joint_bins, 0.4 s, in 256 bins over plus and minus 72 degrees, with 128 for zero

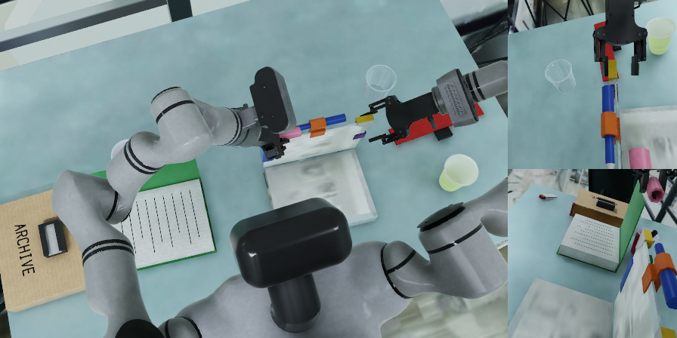R joints 17 62 -99 -49 -52 -96 52, 306 -300 191, 16 79 -59, 95 4 31, 46. L joints -80 -102 91 96 112 101 -165, 307 -97 287, 14 -53 -83, -98 6 -21, 18. Camera -68 83 1194, 34 -12 -93, -32 -95 0

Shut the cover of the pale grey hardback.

117 141 136 137 122 113 67 183 128 128 128 128 128 128 128 0
